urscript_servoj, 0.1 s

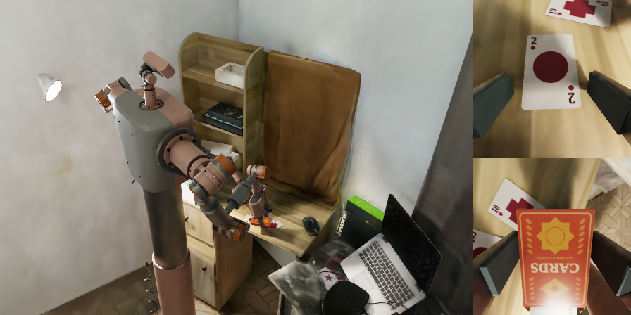R joints 118 -103 -110 -68 -15 96 76, 426 -160 68, 14 -20 -97, -82 -58 0, 62. L joints -111 -95 147 -57 -40 37 37, 494 -31 17, 19 -64 -75, -96 -29 0, 71. Camera -549 -1267 1438, 49 67 -56, 81 -59 0
servoj([2.0638, -1.8000, -1.9136, -1.1896, -0.2678, 1.6727, 1.3251]) # right
rq_move(51) # right
servoj([-1.9322, -1.6589, 2.5611, -1.0034, -0.6899, 0.6401, 0.6381]) # left
rq_move(24) # left

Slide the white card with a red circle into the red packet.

rq_move(71) # right
servoj([-1.9225, -1.6582, 2.5616, -1.0108, -0.6630, 0.6294, 0.6196]) # left
rq_move(90) # left
